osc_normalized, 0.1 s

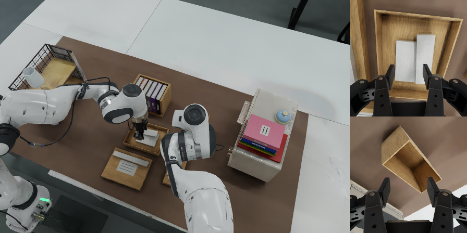R 519 -236 193, 35 3 -94, 54 81 22, 55. L 458 13 70, -2 -3 -100, 99 15 -2, 51. Camera 5 -341 1189, 46 19 -87, 38 -93 0

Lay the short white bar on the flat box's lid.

[0.000, 0.000, 0.000, 0.000, 0.000, 0.000, -0.27, 0.018, 0.000, 0.000, -0.003, 0.000, 0.007, -0.16]
